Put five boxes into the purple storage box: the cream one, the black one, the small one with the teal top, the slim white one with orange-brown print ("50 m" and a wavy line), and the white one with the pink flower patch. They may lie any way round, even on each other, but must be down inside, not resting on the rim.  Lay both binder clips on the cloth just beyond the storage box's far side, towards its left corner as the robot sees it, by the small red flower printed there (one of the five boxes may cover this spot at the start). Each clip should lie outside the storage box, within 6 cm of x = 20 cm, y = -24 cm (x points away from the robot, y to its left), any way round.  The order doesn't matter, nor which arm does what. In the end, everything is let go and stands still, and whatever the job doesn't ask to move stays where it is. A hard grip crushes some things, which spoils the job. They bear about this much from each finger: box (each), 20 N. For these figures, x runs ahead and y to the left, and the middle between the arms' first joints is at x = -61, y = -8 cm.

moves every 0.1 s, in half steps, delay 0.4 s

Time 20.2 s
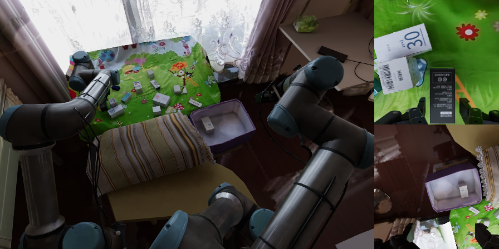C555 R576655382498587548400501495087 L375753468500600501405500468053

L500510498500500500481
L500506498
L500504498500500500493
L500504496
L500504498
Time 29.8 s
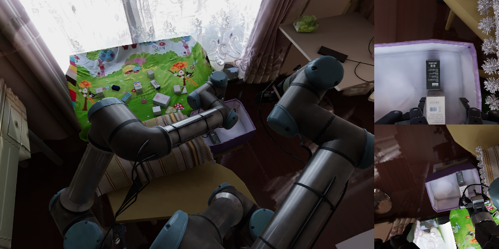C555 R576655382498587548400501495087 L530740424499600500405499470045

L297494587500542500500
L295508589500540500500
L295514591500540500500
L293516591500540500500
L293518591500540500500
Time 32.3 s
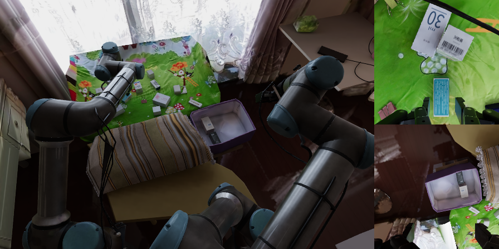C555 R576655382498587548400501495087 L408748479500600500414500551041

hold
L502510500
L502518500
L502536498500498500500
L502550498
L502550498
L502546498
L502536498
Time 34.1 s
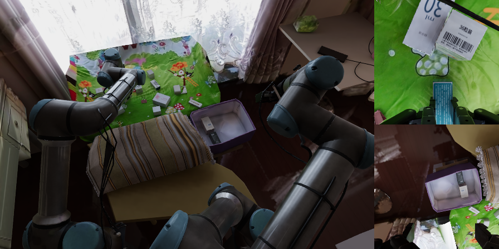C555 R576655382498587548400501495087 L408757479500600501414500550024

L500480500
L502454498
L506428500
L518408499
L528400496
L532414494
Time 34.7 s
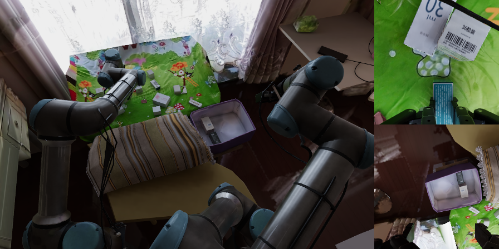C555 R576655382498587548400501495087 L408757479500600500414500550024

L530430494
L522452497
L514468499
L508480500
L504486500
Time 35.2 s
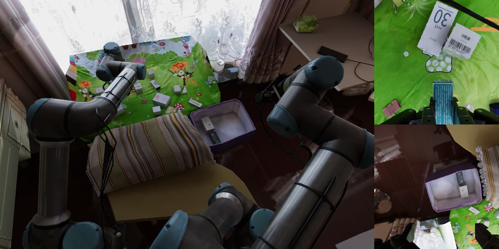C555 R576655382498587548400501495087 L411745478500600500414500550024

L502490502
L500490502
L500492502
L500494502
hold
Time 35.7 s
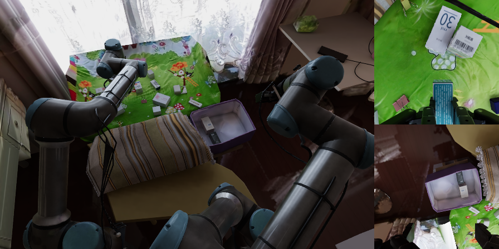C555 R576655382498587548400501495087 L413742478500600500414500550024

hold
hold
hold
hold
L510494497
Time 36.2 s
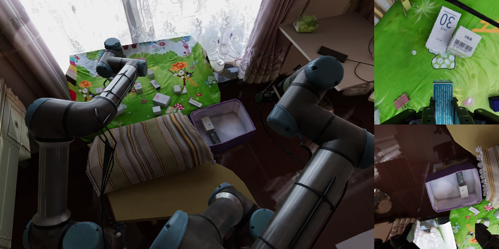C555 R576655382498587548400501495087 L413741478500600501414500550024

L520484493
L559470485500490500500
L593458477498480500500
L638460468498468500500
L672462459498460500500
L699476453500458500500
L715486450500458500500
L723496446500458500500
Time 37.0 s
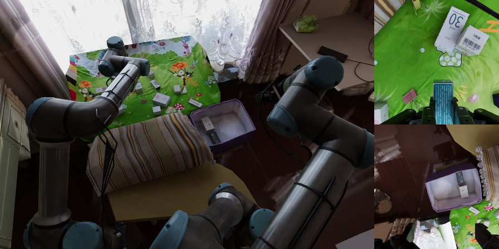C555 R576655382498587548400501495087 L421737476500600501411500546024

L725500446500458500500
L727502446500458500500
L727504446500460500500
L727504446500460500500
L729508447500460500500
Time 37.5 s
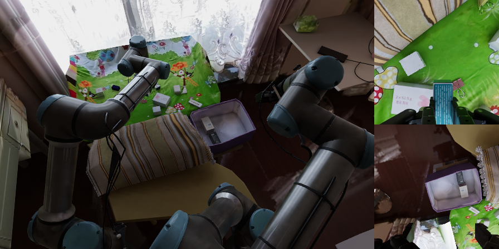C555 R576655382498587548400501495087 L452734469500600500403500525024

L729510447500460500500
L729510447500460500500
L727514446500460500500
L727518446498458500500
L721540446498456500500
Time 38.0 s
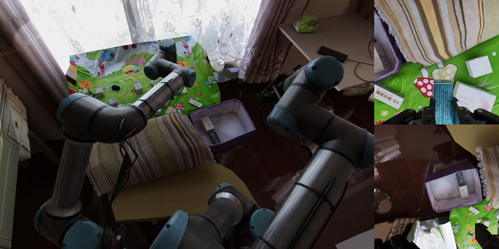C555 R576655382498587548400501495087 L486734462500600501400500504024

L717560448498454500500
L697600451498460500500
L677632456500464500500
L642668464500476500500
L614694472500484500500
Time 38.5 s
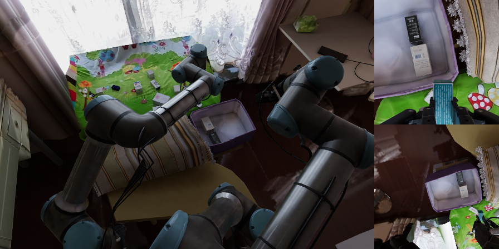C555 R576655382498587548400501495087 L520737454500600501402500482024

L577700480500492500500
L551698487
L529666492
L514636493
L506602494
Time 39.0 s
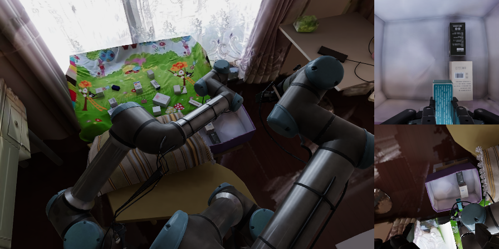C555 R576655382498587548400501495087 L543758449500600501405500468024

L502578496
L500554496500500502517
L500538498500500502517
L500526498500500502517
L500518498500500502517
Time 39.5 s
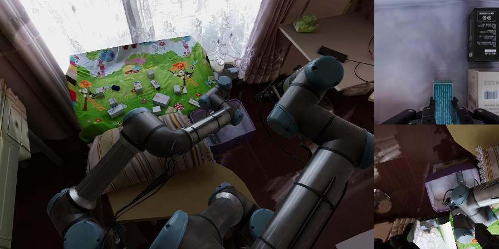C555 R576655382498587548400501495087 L547779448501600501406501467024

L500512498500500500505
L500508498
L500506498
L498506498
L498504498
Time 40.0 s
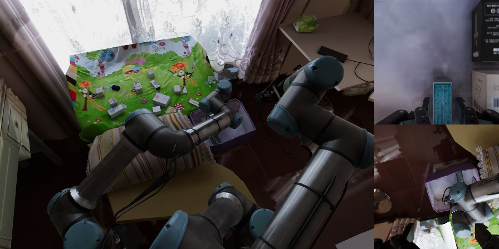C555 R576655382498587548400501495087 L547783448500600501406500467041

hold
hold
hold
hold
hold
